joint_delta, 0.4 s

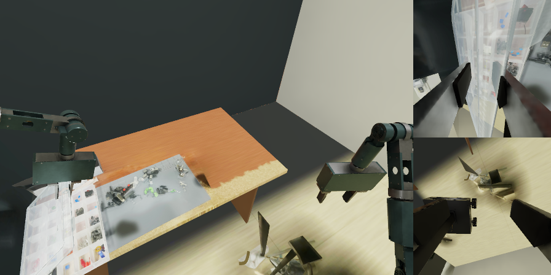R joints -70 72 100 -112 18 134 -5, 472 -423 139, -1 -1 -100, 3 -100 1, 80. L joints -26 55 49 -100 -105 81 -83, 476 475 159, -23 37 -90, 47 -77 -44, 27. Torso joints 56. Base. Camera 109 1 725, 75 0 -66, 0 -100 0

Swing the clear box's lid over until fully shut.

L537554501546492505496499 B500500500
